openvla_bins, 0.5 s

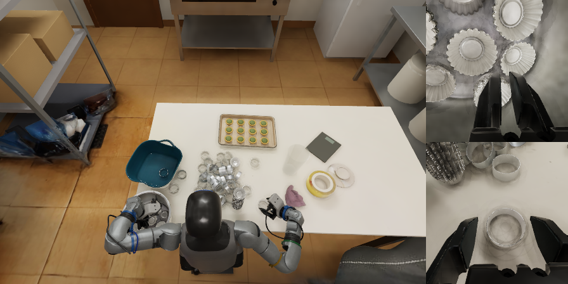R 248 298 1108, -60 -13 79, 67 -62 41, 60. L -299 373 1036, 11 75 66, 33 60 -73, 10. Camera 1123, -1 -56 -83

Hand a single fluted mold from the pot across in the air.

128 128 128 128 128 128 186 128 128 128 128 128 128 30
